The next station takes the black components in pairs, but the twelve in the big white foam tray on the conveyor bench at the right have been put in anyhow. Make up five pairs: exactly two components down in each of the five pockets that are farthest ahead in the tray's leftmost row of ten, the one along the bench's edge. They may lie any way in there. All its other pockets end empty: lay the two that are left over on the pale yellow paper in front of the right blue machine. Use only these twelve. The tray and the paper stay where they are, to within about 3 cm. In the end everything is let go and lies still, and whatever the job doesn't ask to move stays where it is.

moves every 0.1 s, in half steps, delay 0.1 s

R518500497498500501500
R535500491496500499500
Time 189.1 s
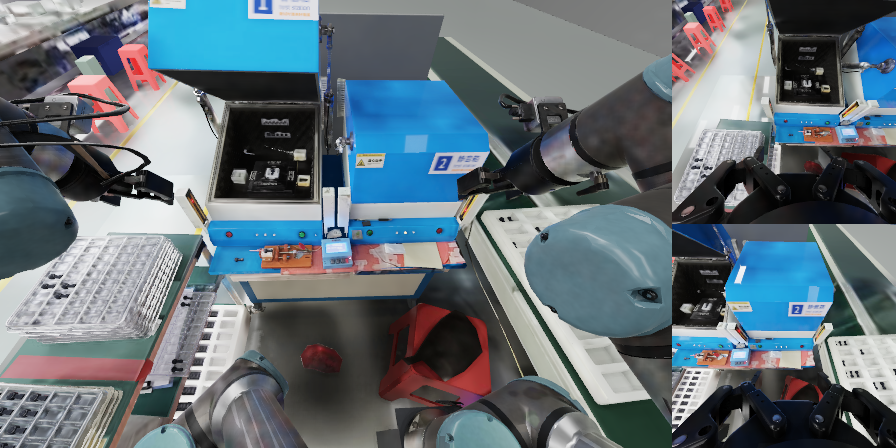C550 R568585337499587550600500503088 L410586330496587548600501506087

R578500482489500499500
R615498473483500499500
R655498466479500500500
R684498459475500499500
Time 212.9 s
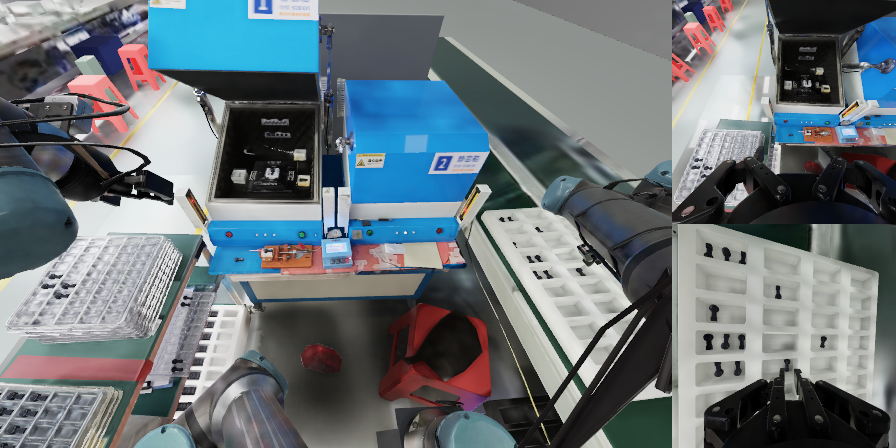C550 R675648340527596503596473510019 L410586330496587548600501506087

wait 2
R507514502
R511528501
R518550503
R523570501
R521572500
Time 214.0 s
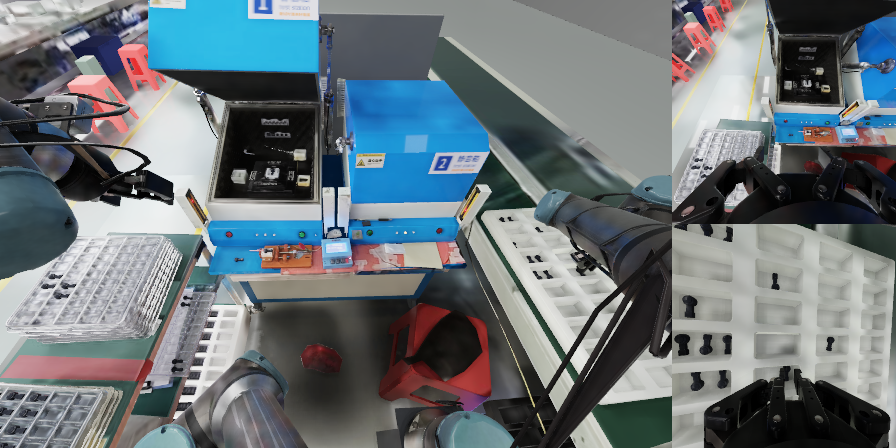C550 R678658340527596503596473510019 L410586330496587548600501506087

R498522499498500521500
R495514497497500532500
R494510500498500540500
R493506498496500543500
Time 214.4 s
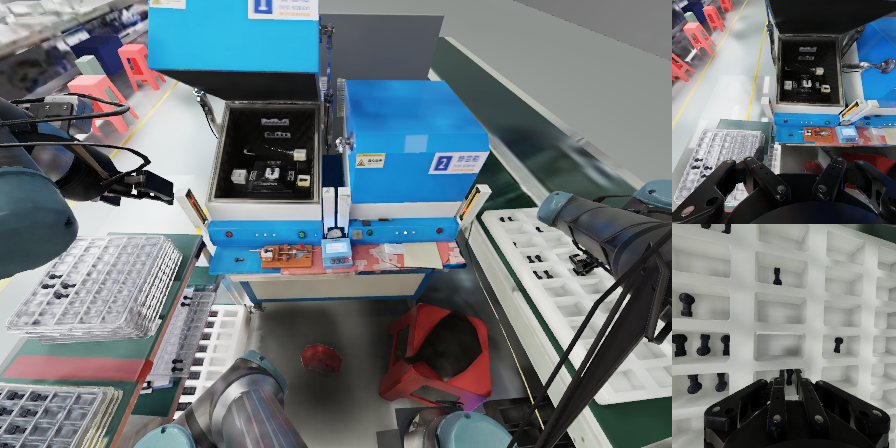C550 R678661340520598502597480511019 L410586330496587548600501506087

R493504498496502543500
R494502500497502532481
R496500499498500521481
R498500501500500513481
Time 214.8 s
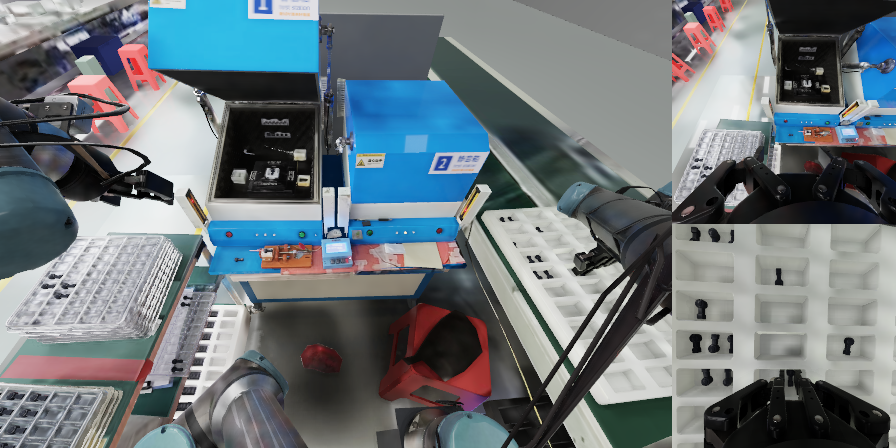C550 R677662340505600500599495511019 L410586330496587548600501506087

hold
R500500500501500502488
R500500500500500500488
R500500500500500500488
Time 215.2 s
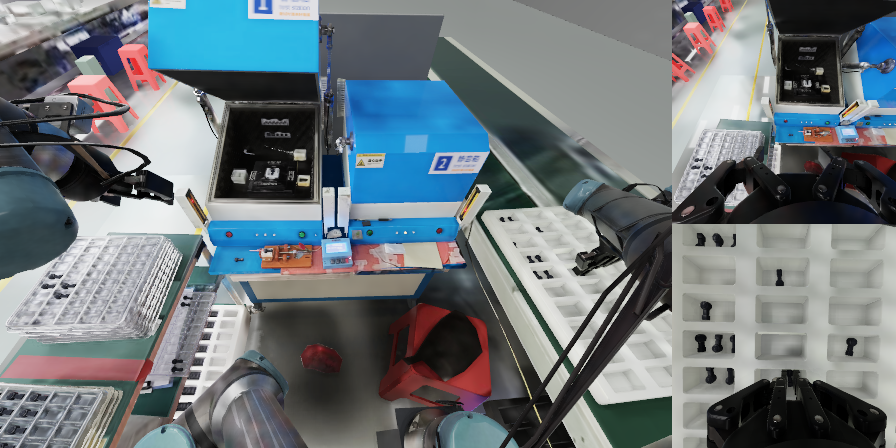C550 R677662340500600500599500511013 L410586330496587548600501506087

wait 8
R500484500
R500468500
R500442500
R500416500
R488414510
R477420520
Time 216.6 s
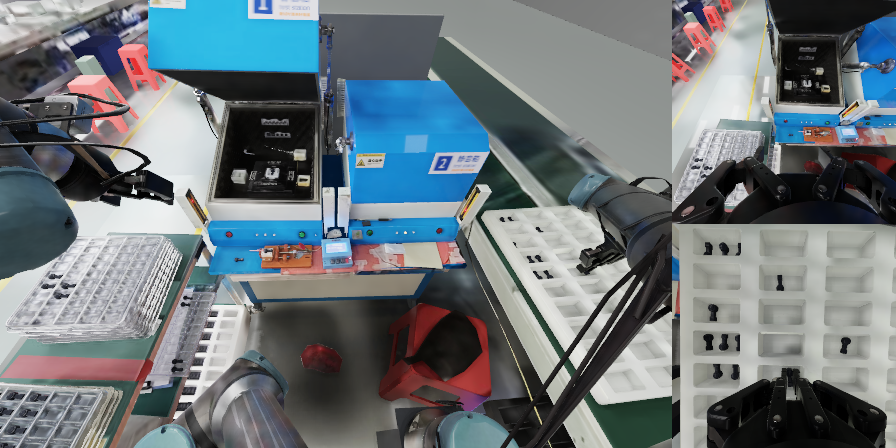C550 R677658340500600500599500511013 L410586330496587548600501506087

R446440543
R418458567
R389474590
R367484607
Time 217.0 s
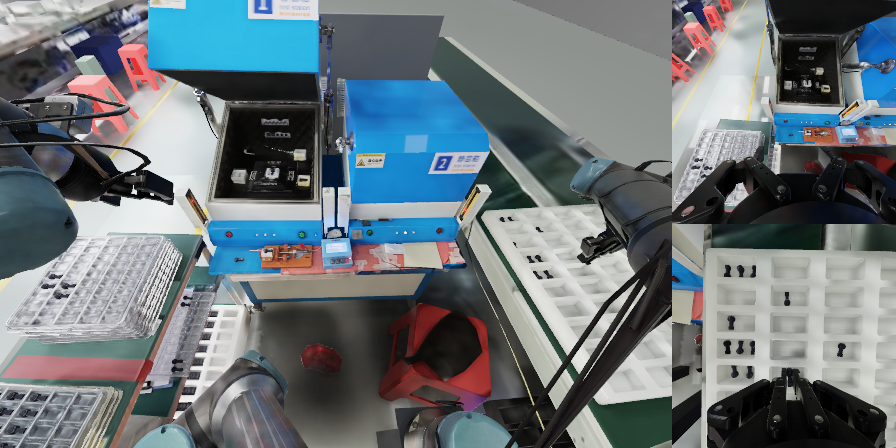C550 R672649345500600500599500510013 L410586330496587548600501506087

R367492607
R372496602
R397498581
R419498564
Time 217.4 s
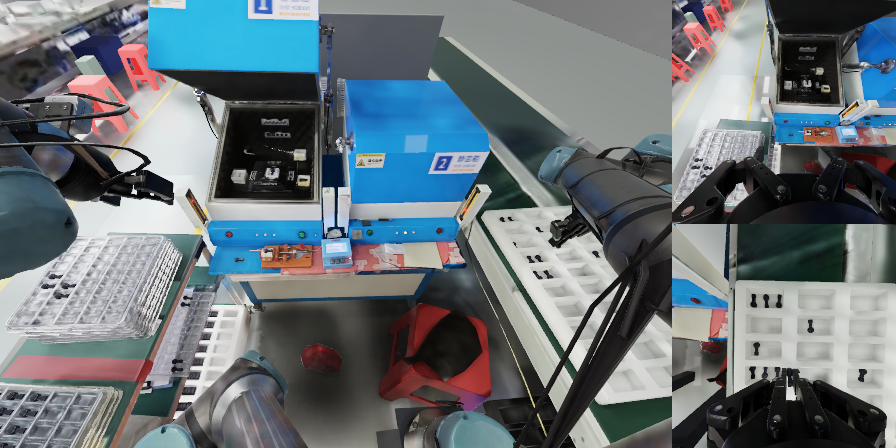C550 R657648357500600500599500510013 L410586330496587548600501506087

R446498542
R466498525
R481498514
R490498507
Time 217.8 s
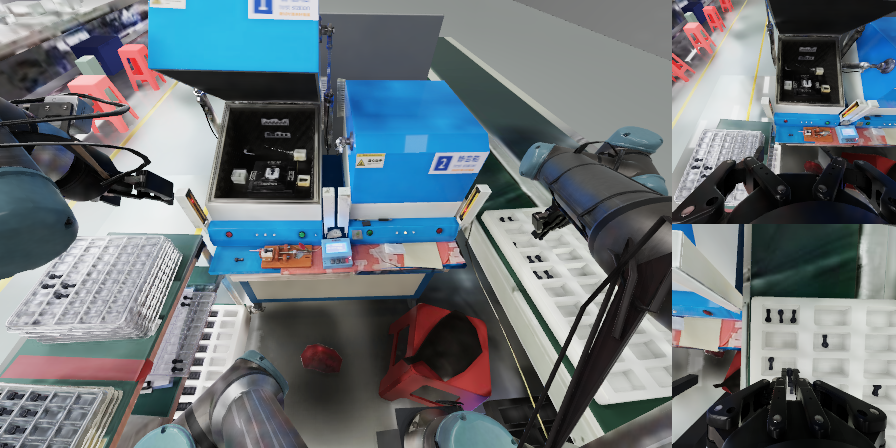C550 R649648363500600500599500510013 L410586330496587548600501506087

R495498504
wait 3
R500512500
R500528500
R500552500
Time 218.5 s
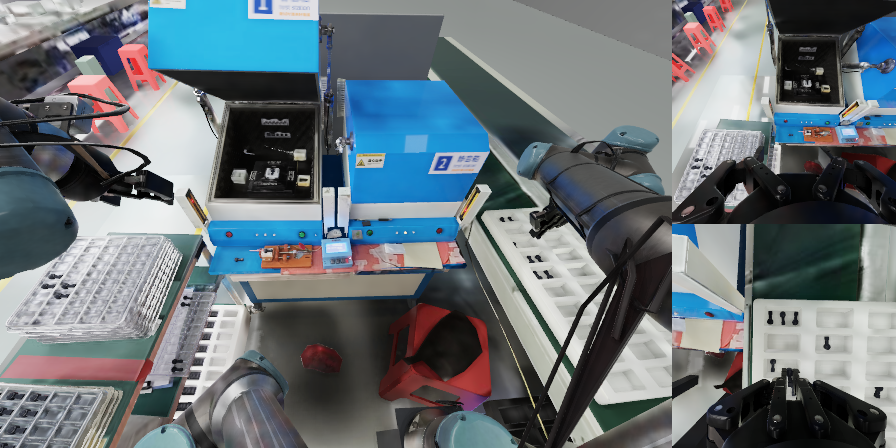C550 R648648364500600500599500511013 L410586330496587548600501506087

R500572500
R500576500
R500572500
R500558500
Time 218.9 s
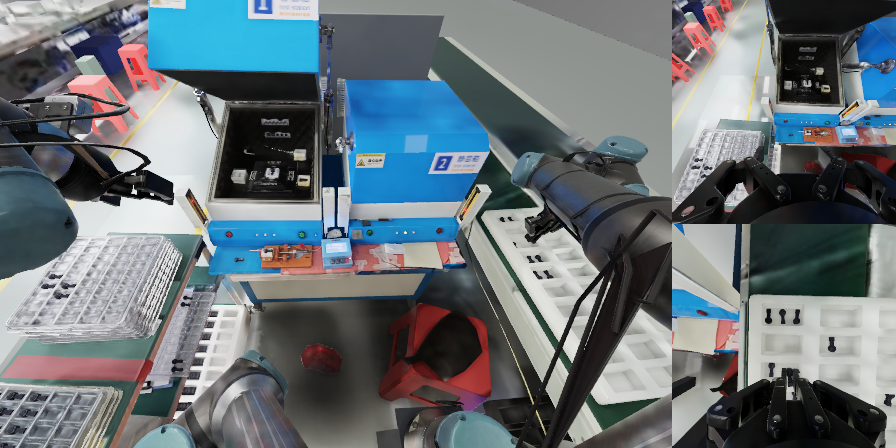C550 R648655364500600501599500511013 L410586330496587548600501506087

R500548500
R500534500498500501514
R500522500498500501506
R500514500498500501506
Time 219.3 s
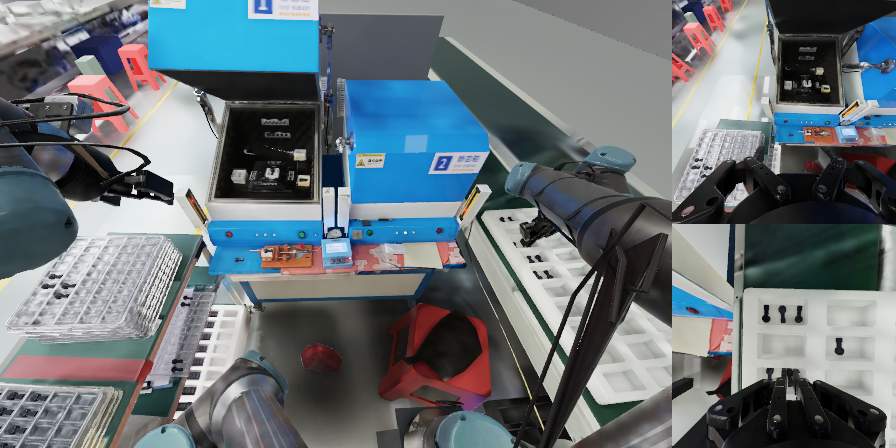C550 R648660364500600500599500511013 L410586330496587548600501506087

R502510499498500501506
R501506498
R502506499
R502504499
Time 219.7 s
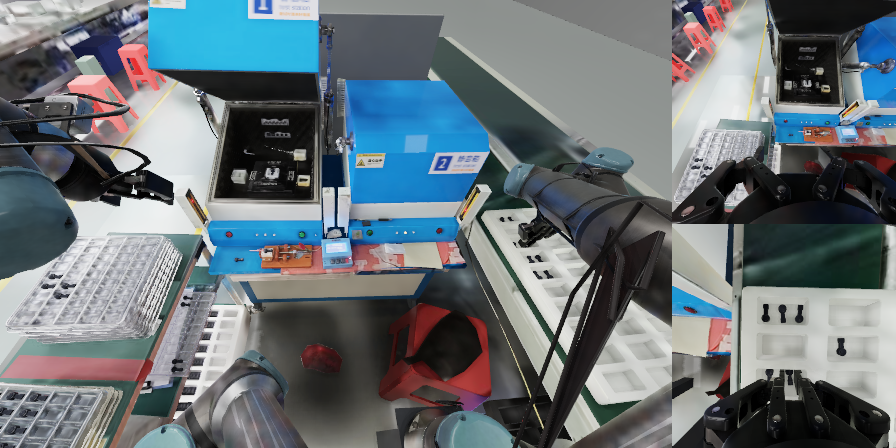C550 R648661364500600500599500511019 L410586330496587548600501506087

R502504499
R502504499
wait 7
R500482500
R500466500
R500440500
R500414500
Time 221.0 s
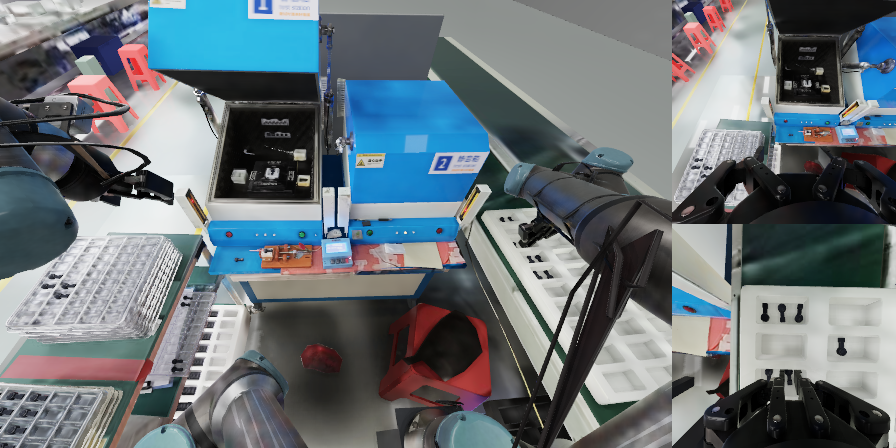C550 R648661364500600499599500511019 L410586330496587548600501506087

R516414497
R532422495
R576442487502500499506
R612460483502500499506
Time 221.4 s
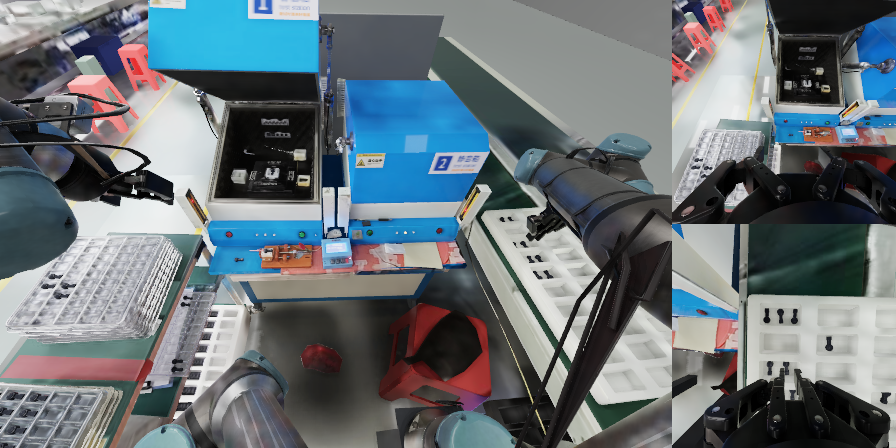C550 R650652364500600499599500511019 L410586330496587548600501506087

R652476477502500499506
R680490473500500500506
R696496470
R703498467
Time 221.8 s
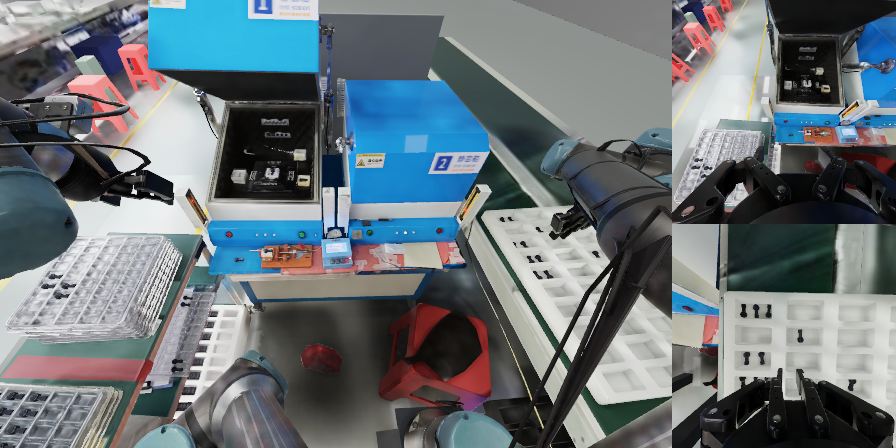C550 R666648362500600500599500511025 L410586330496587548600501506087

R689500470
R673500470
R637500475
R607502480
